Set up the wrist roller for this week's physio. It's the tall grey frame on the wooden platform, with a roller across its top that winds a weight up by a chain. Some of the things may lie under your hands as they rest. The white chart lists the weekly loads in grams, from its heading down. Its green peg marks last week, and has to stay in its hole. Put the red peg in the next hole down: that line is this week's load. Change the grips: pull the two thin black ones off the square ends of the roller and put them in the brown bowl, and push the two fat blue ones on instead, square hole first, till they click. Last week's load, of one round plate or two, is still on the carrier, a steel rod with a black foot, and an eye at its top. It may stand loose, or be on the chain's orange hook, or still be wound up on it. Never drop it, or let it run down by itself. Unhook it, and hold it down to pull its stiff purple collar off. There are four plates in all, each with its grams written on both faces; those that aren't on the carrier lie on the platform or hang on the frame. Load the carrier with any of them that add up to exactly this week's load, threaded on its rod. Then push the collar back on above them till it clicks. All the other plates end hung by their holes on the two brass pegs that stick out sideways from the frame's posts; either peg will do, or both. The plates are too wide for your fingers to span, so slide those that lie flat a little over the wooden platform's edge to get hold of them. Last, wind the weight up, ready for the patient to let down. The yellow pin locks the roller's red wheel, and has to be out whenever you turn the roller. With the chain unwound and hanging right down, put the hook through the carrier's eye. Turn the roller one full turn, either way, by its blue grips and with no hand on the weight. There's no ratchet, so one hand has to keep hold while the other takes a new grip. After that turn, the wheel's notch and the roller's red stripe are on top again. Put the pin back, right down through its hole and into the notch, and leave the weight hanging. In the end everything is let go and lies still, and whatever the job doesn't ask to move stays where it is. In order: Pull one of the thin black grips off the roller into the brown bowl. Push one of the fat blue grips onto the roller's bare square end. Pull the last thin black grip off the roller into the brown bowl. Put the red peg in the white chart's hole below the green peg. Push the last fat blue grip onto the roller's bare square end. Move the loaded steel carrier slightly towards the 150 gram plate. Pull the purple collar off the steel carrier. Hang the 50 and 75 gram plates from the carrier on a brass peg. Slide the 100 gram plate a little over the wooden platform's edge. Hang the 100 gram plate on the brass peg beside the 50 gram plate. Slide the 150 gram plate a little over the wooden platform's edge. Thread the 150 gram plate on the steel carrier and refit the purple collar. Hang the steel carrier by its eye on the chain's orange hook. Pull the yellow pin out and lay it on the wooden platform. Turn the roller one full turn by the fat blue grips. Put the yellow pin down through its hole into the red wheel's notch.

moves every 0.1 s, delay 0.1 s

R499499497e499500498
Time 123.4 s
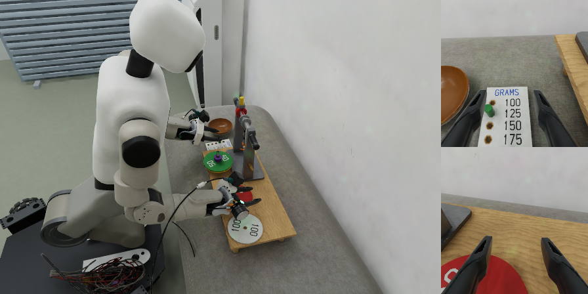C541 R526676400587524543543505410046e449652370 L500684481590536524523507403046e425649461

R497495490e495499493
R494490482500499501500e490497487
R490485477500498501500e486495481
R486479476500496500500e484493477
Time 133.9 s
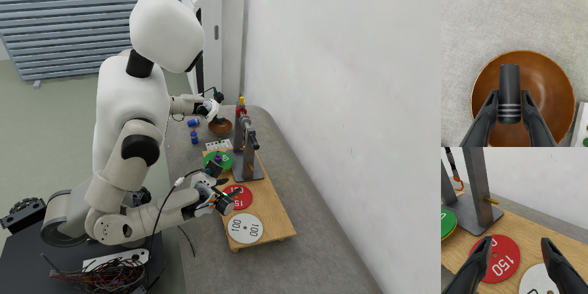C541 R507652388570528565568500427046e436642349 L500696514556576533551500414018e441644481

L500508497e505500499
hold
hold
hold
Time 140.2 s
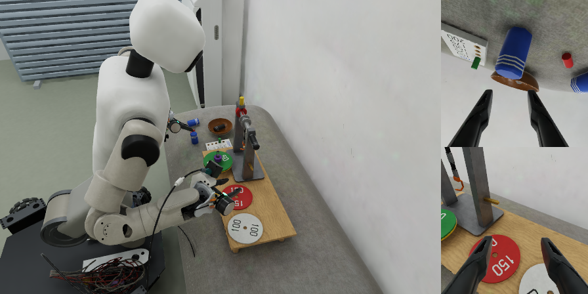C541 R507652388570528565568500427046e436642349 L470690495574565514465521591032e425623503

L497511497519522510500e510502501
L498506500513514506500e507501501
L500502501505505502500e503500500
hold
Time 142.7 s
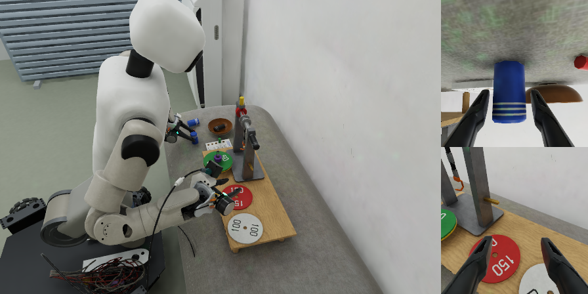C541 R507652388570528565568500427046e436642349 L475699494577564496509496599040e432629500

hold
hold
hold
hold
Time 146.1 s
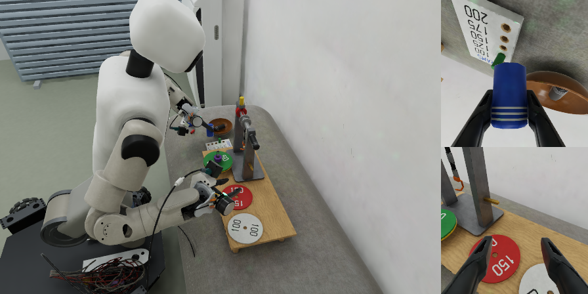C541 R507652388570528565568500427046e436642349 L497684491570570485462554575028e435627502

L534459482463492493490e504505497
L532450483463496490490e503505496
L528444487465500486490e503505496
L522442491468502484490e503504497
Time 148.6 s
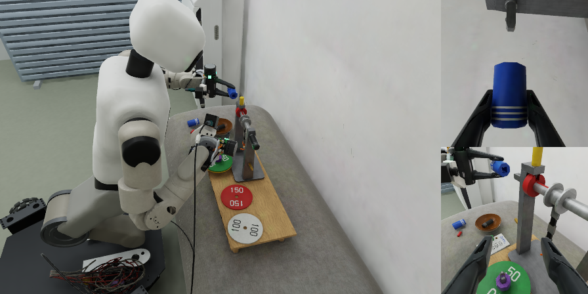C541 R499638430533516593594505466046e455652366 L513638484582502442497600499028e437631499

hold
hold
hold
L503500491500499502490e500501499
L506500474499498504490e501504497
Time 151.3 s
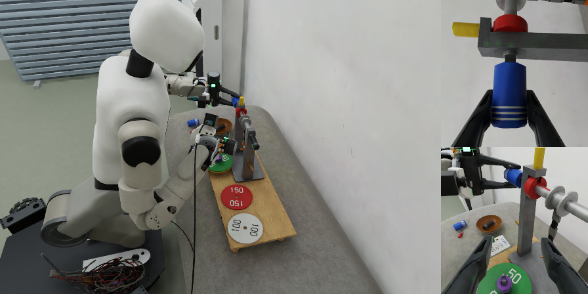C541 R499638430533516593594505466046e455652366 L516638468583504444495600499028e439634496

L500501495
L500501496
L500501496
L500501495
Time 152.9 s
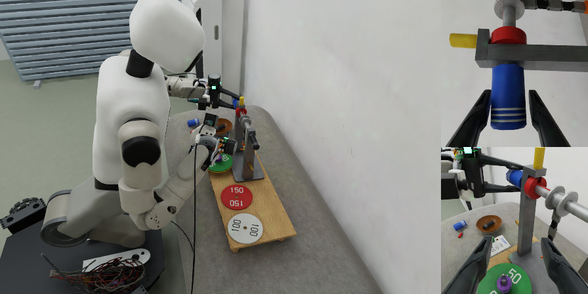C541 R499638430533516593594505466046e455652366 L516638466582504443494600499044e439635495

hold
hold
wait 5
R501503495e499499495
R505510480499503501500e494496483
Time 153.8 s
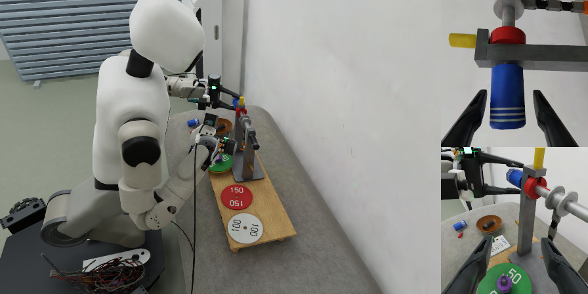C541 R499638430533515593594505466046e454651363 L516638466582504443494600499045e439635495

R509517462498506501500e487491469
R509517450497507500500e484484459
R505513445496505499500e484477455
R501505447496502497500e486471457
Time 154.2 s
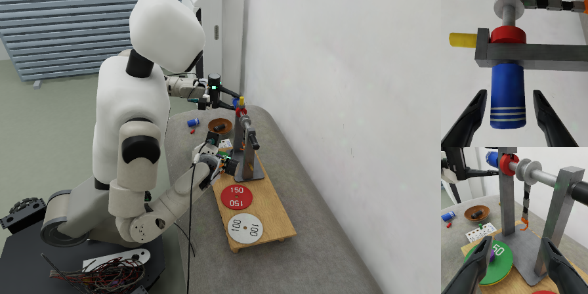C541 R502644410541518590591503458046e449645351 L516638466582504443494600499045e439635495

R498498456496500497500e491469463
R497494470497498497500e495473472
R497494484498497498500e499483484
R499498494e499493494
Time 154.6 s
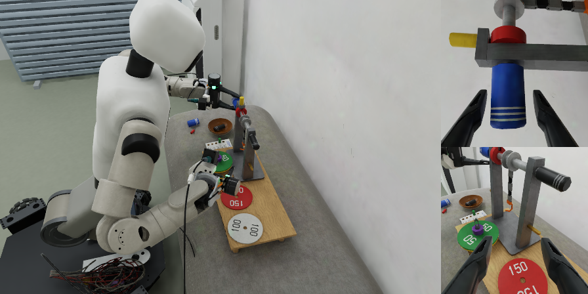C541 R501642397540520590591498459046e446636339 L516638466582504443494600499045e439635495

hold
hold
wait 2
L495499494498502501500e497501500
L483498481491509506500e491502499
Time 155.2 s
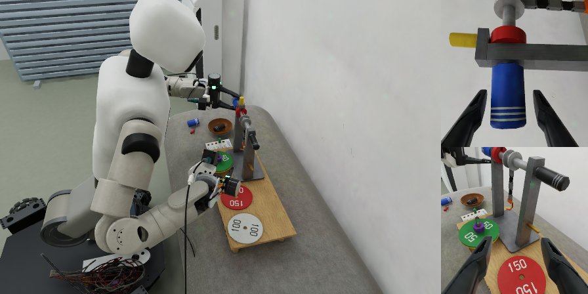C541 R501642396540520590592498460046e446635337 L516638465582504442494600498045e438635495

L468497468485516511500e485503498
L459494463483520513500e481502498
L459491466484519512500e482501498
L472492478489513508500e488500499
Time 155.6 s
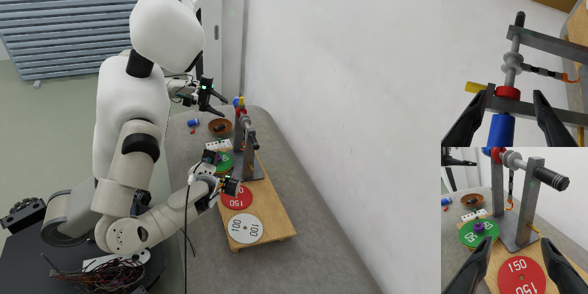C541 R501642396540520590592498460046e446635337 L500635451563500422473594479045e433636495

L488497492496506503500e495500499
L497500499
hold
hold
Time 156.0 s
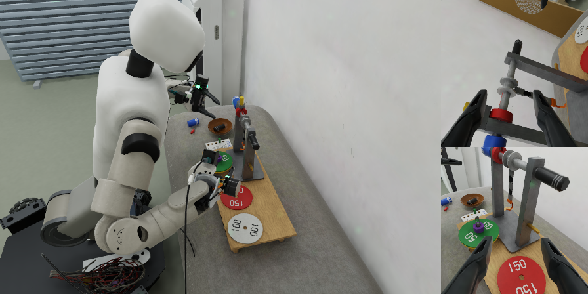C541 R501642396540520590592498460046e446635337 L497634450559499419470593477045e431636494

hold
L502500498499499501500e501501499
L508497496497498502500e507502498
L515494491494497503500e515503497
L521492487493496505500e522504496
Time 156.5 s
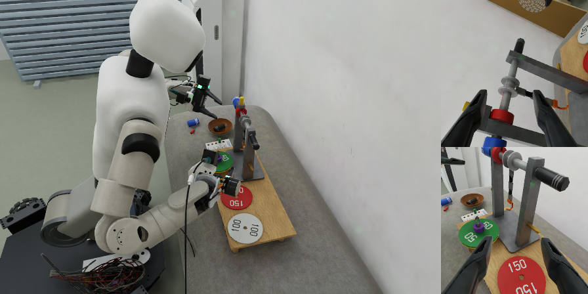C541 R501642396540520590592498460046e446635337 L501633448562498422468590472045e435637494

L525491482492497507500e528503495
L527492477493498509500e533500494
L526493473496499511500e537497493
L524494469499500513500e539493492
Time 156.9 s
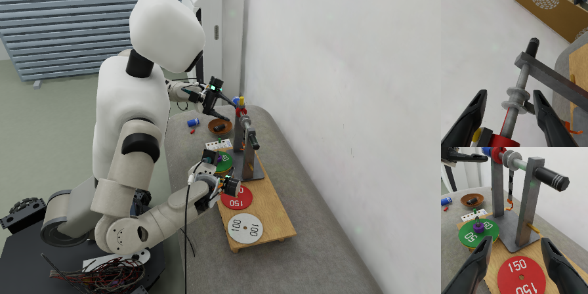C541 R501642396540520590592498460046e446635337 L513630437566502425454580462045e449636490

L520497466503501514500e539488491
L515500465508502513500e538485490
L511503468512503512500e535482489
L507505473514502511500e531480490
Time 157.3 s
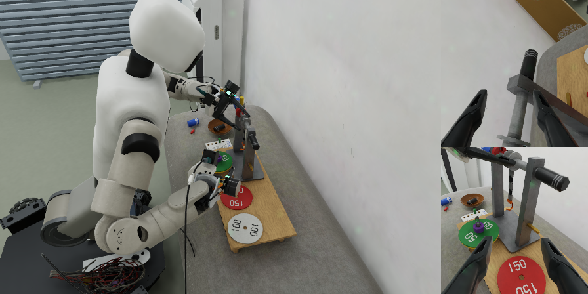C541 R501642396540520590592498460046e446635337 L519631425563522426439574471045e462631487

L504506479514501509500e526480491
L502506485514501507500e520482492
L501505491511500505500e514486493
L501502495507500502500e508492496
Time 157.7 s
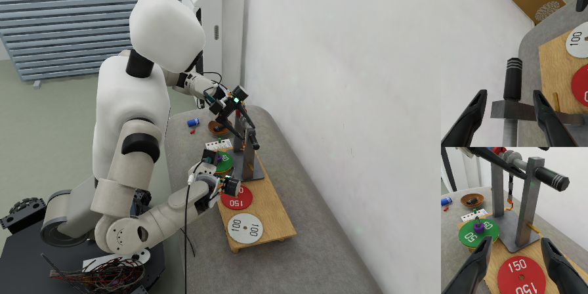C541 R501642396540520590592498460046e446635337 L520634419559543432431571485045e470624483

L501501498e503497498
L499501498
hold
hold
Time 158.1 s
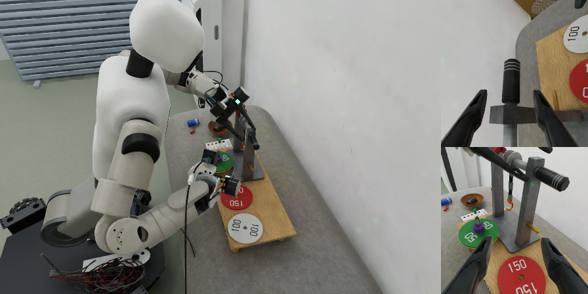C541 R501642396540520590592498460046e446635337 L520634418559545433431571487045e472623481

hold
L504503495e503500495
L512509487500501500500e508501485
L517513480e510502477
L512511482500502500500e508501480
L505504492e504500491
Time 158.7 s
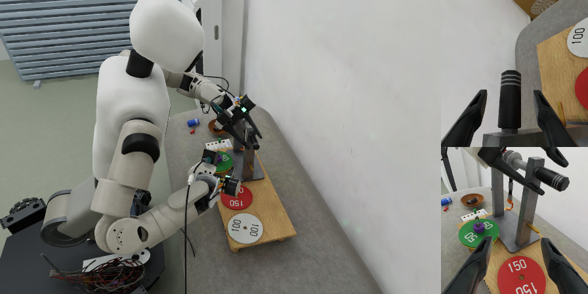C541 R501642396540520590592498460046e446635337 L525639412558545432431571488045e474624476

hold
hold
hold
hold
L500500500500500500460
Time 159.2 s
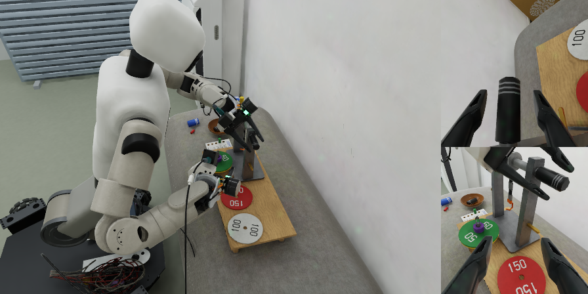C541 R501642396540520590592498460046e446635337 L525639412558545432430571488045e475624475

L500500500500500500460
L500500500500500500470
L500500500500500500483
L500500500500500500483
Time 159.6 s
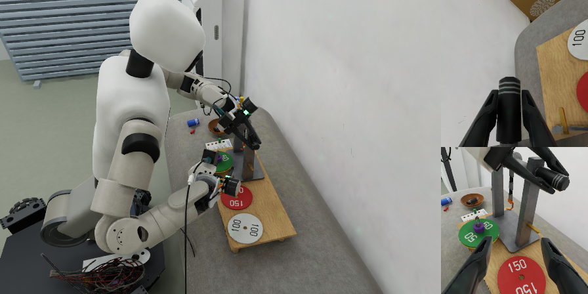C541 R501642396540520590592498460046e446635337 L525639412558545432431571488019e476623473

L500500500500500500483
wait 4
L502500490e503500491
L506500473e508498475
L506500470e508497472
L502500484e504498485
L500500496
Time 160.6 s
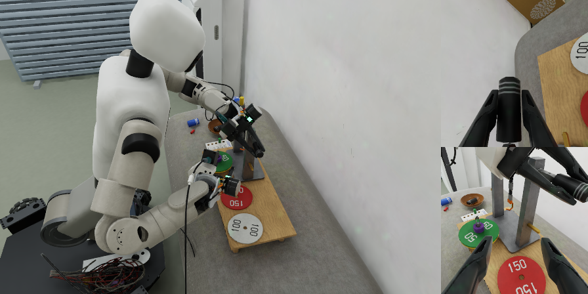C541 R501642396540520590592498460046e446635337 L527639402558545432430571488019e477623467

hold
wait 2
L497501500501500500490e499501501
L491503499504500498490e498503502
L484504498506500495490e496506504
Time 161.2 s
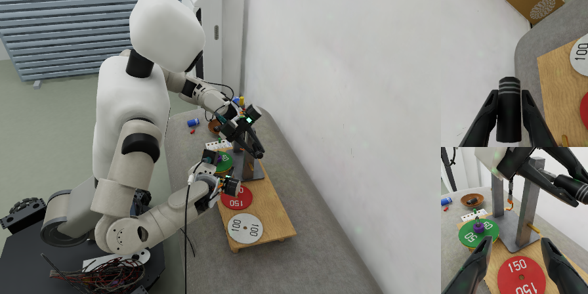C541 R501642396540520590592498460046e446635337 L526639402558546433432572490019e477624466

L477504498507500494490e494509506
L472502498507500493490e493510507
L470499499505499492490e492510507
L469497501503499493490e492510507
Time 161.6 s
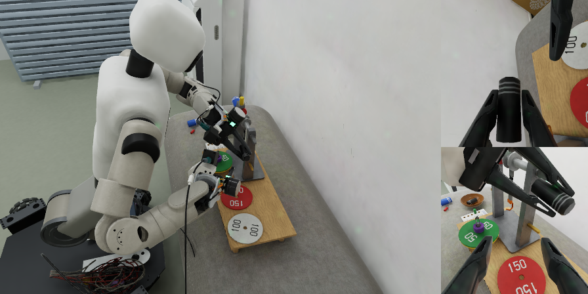C541 R501642396540520590592498460046e446635337 L515639401565545438441581497019e475627469

L472496503502499494490e492509507
L478496503501498496490e494507505
L486497502e496504503
L494499501e498502502
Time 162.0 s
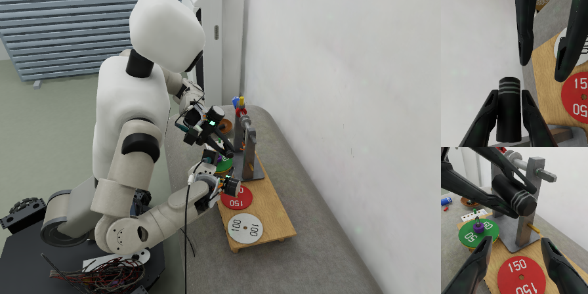C541 R501642396540520590592498460046e446635337 L505637402569542440446584497019e472630471

hold
hold
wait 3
L502504504499499502490e498502503
L505513513495495508490e493505508
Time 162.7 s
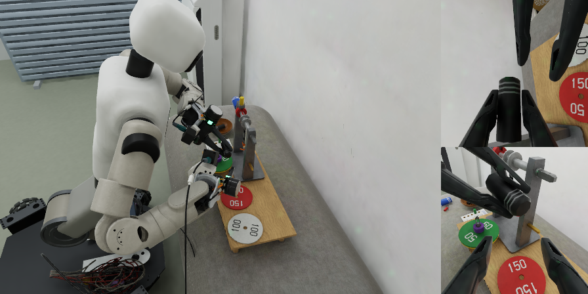C541 R501642396540520590592498460046e446635337 L505638403568542440445583497019e471631472

L510524525491488517490e487509515
L512535538488482523490e480512520
L510544551485476527490e472513525
L506552565483470529490e465511529
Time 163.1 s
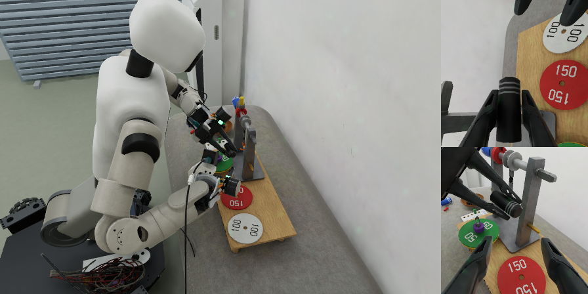C541 R501642396540520590592498460046e446635337 L509652418566555449426559467019e463634480

L499556577483464528490e460507530
L490556588485459526490e457502530
L480553596489456522490e456496528
L470546601495456518490e457490525
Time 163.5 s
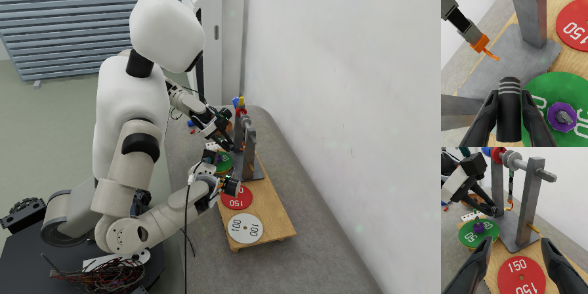C541 R501642396540520590592498460046e446635337 L507674454566571474447519418019e447635492

L461537601500458515490e461485522
L457525596505461511490e466481519
L457514586508466508490e473480515
L461505571509473506490e480481512
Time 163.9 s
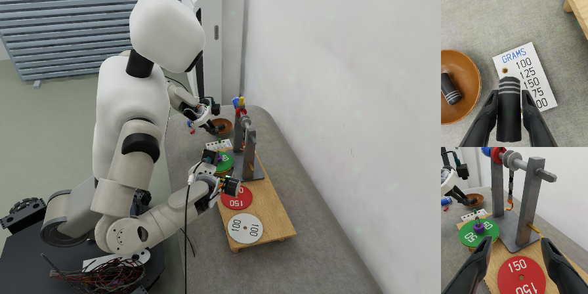C541 R501642396540520590592498460046e446635337 L491686495556581514498518402019e433629500

L470500553508481504490e486485508
L482499531505489502490e492491504
L493499512502496501490e497496502
L499499503
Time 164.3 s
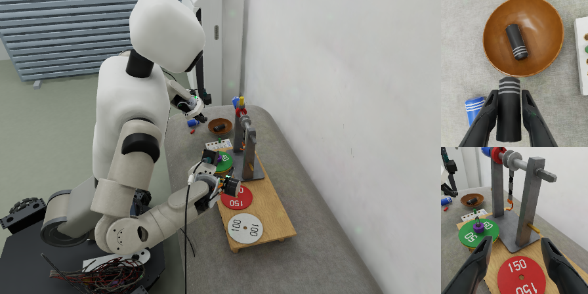C541 R501642396540520590592498460046e446635337 L483686509549582530515526405019e428624503

hold
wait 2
L506501502500499499490e503504498
L519503506501496499490e512513493
L534505507502493500490e523522487
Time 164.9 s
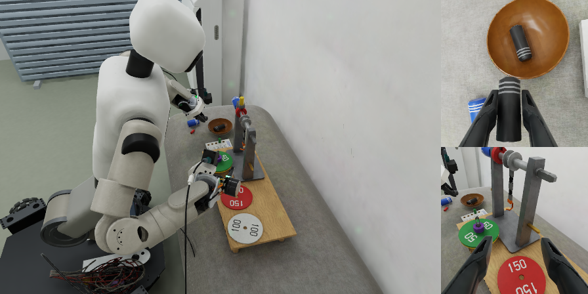C541 R501642396540520590592498460046e446635337 L486686511548582532517527405019e431627501

L543504504500492501490e534525482
L543503497498492503490e538521479
L536501492497493503490e536514480
L524500491497496502490e524507486
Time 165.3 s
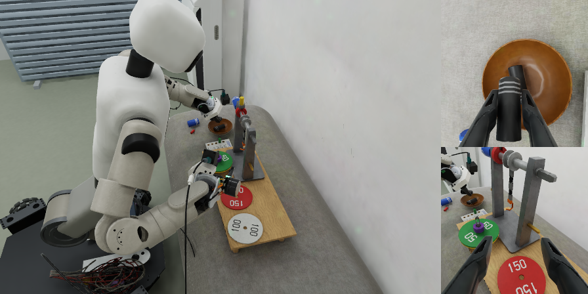C541 R501642396540520590592498460046e446635337 L502688511540584536527527408019e442634495

L511500495e511502494
L503500498
hold
hold
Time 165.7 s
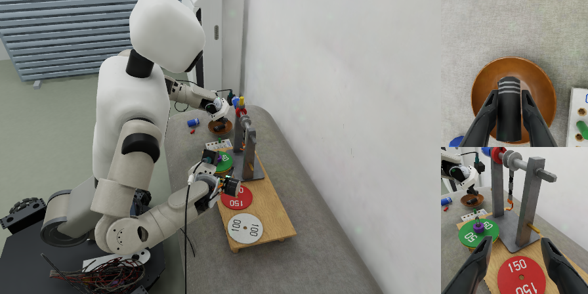C541 R501642396540520590592498460046e446635337 L504688510539585536528526408019e448636491

hold
L500506500e503502497
L500518500e508505490
L500526498e513508485
L499521497e511506487
L500509498e505502494
